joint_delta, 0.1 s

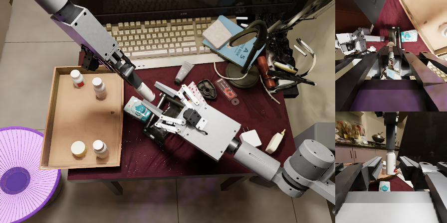R joints 115 -89 -121 -66 -35 -8 41, 485 58 170, 62 78 -8, 77 -60 21, 39. L joints -8 65 53 -63 4 -47 37, 514 107 198, -17 -48 -86, 63 62 -47, 8. Camera 193 61 756, 40 -5 -92, -5 -100 4

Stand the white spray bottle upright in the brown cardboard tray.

R499507491488504512505501 L500500500500500500500496
